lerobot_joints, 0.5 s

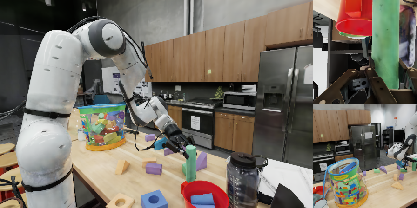R joints -21 16 11 -128 -61 92 148, 375 -288 156, -50 -78 -37, 84 -54 0, 37. Camera -178 -470 452, 85 51 -15, 51 -86 -3
{"j1.pos": -20.5, "j2.pos": 15.6, "j3.pos": 11.3, "j4.pos": -127.6, "j5.pos": -60.9, "j6.pos": 92.2, "j7.pos": 147.5, "grip.pos": 42}

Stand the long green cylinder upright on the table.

{"j1.pos": -20.5, "j2.pos": 19.4, "j3.pos": 11.0, "j4.pos": -127.2, "j5.pos": -61.9, "j6.pos": 93.9, "j7.pos": 150.4, "grip.pos": 0}
